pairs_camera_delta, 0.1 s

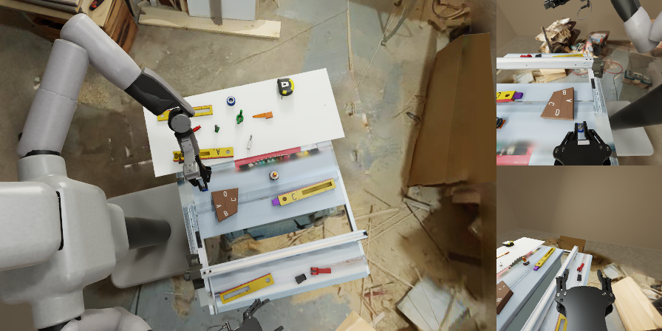R 64 410 861, 86 -39 33, 47 87 -18, 70. L -157 73 1097, 19 81 56, -96 26 -4, 13. Camera 1135, 0 -19 -98

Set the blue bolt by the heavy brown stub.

L: position x=+1 y=+1 z=+3 rotation rx=+0.1 ry=+0.0 rz=-0.1 grip=-13
